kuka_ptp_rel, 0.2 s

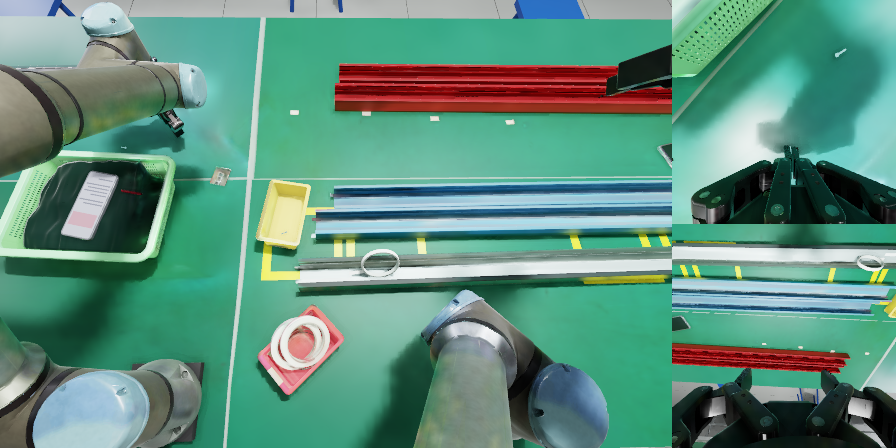R joints 45 -128 110 -96 -71 -42, 375 -387 440, 50 -2 -87, -2 100 -4, 88. L joints 85 -57 96 -130 -90 42, 641 404 13, 0 1 -100, 73 69 0, 4. Camera 71 2 747, 38 -2 -93, -2 -100 2

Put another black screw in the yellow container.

L: PTP_REL {A1 -0.02, A2 -1.85, A3 -0.93, A4 2.84, A5 0.00, A6 -0.02}
L: GRIP(0.1)
